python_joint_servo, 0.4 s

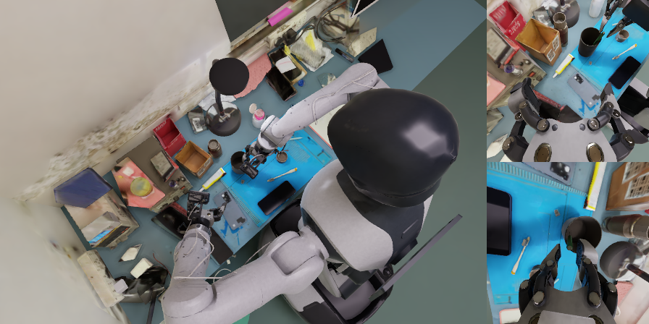R joints -2 -73 -15 -94 -31 -18 46, 358 90 117, 8 43 -90, 95 25 20, 29. L joints 103 34 -52 -123 16 -8 33, 317 320 207, 55 -56 -62, -71 -70 0, 120. Camera 113 308 1296, 21 -16 -96, -62 -78 -1
right.servo_j([-0.041, -1.278, -0.266, -1.639, -0.543, -0.323, 0.803])
right.gripper.move(0.029)
left.servo_j([1.790, 0.598, -0.904, -2.144, 0.283, -0.145, 0.571])
left.gripper.move(0.120)

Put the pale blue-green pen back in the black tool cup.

right.servo_j([0.011, -1.192, -0.247, -1.757, -0.418, -0.230, 0.955])
right.gripper.move(0.030)
left.gripper.move(0.121)
